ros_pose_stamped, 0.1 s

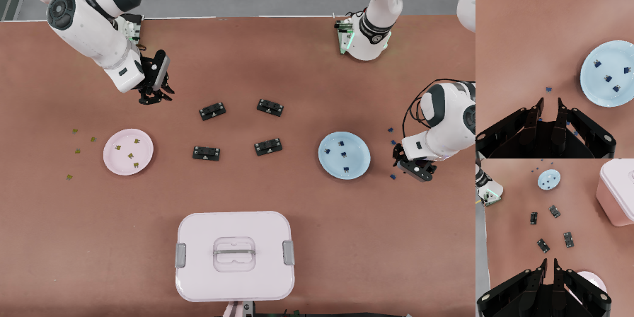R 397 -197 294, -9 34 -94, 94 -29 -19, 18. L 544 557 70, -1 -1 -100, -61 -79 1, 35. Camera 869 28 1034, -35 -3 -94, -1 100 -2
right_pose: {position: {x: 0.3975, y: -0.1967, z: 0.2942}, orientation: {x: -0.801, y: -0.571, z: -0.063, w: 0.166}}
right_gripper: {position: 0.0183}
left_pose: {position: {x: 0.5438, y: 0.5568, z: 0.0701}, orientation: {x: 0.946, y: -0.325, z: -0.003, w: 0.006}}
left_gripper: {position: 0.0353}

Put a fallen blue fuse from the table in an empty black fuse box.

right_pose: {position: {x: 0.3881, y: -0.1578, z: 0.2764}, orientation: {x: -0.760, y: -0.618, z: -0.088, w: 0.180}}
right_gripper: {position: 0.0180}
left_pose: {position: {x: 0.5486, y: 0.5617, z: 0.0535}, orientation: {x: 0.933, y: -0.361, z: -0.001, w: 0.001}}
left_gripper: {position: 0.0350}
